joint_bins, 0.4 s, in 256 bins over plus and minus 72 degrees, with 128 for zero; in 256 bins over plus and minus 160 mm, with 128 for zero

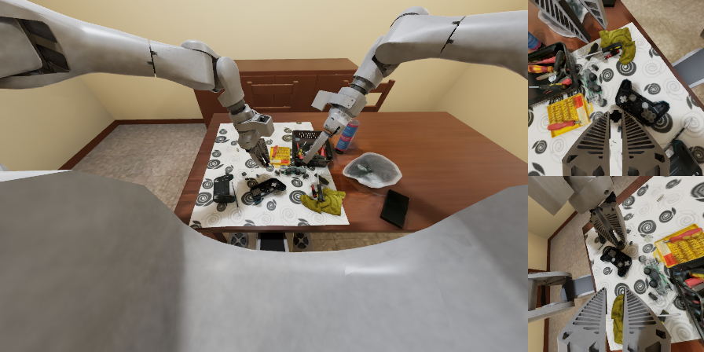R joints 10 -55 -98 -95 51 -60 73, 172 -130 172, -30 48 -82, 82 -30 -48, 35. L joints -15 45 112 -108 -32 24 -54, 209 25 108, -5 -35 -94, -89 43 -11, 23. Base. Head 0 51. Camera -237 25 560, 64 1 -77, 0 -100 -1

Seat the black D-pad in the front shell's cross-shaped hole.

118 123 126 147 166 131 127 77 132 177 126 108 108 105 135 39 128 128 128 128 128
